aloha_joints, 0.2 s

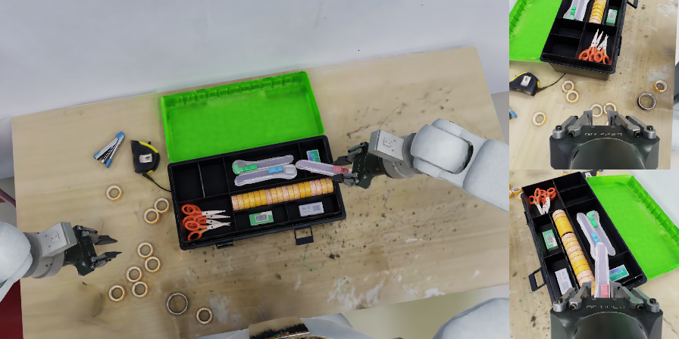R joints -5 17 -64 110 45 -29 -26, 385 -200 153, 21 48 -85, 91 -41 0, 28. L joints -57 3 124 -116 -29 21 46, 307 273 177, 10 -44 -89, -98 -20 0, 23. Camera 95 28 1340, 26 -5 -96, -19 -98 0
[-0.987, 0.045, 2.162, -2.031, -0.506, 0.372, 0.803, 0.23, -0.084, 0.304, -1.116, 1.925, 0.784, -0.498, -0.453, 0.27]

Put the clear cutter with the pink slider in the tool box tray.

[-0.987, 0.045, 2.162, -2.031, -0.506, 0.372, 0.803, 0.22, -0.055, 0.388, -1.117, 1.865, 0.736, -0.494, -0.529, 0.11]
